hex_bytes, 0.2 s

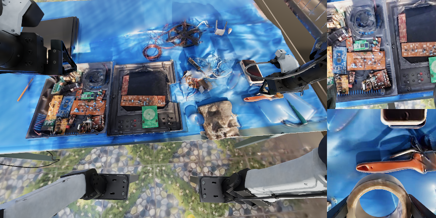R 399 439 280, 0 97 25, 100 -3 9, 54. L -267 246 225, 1 89 45, 100 1 -4, 98. Camera 547, -1 91 42, 100 1 0

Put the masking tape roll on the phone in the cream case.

A578AC8C481E7E97CFDB6800800800800800800000
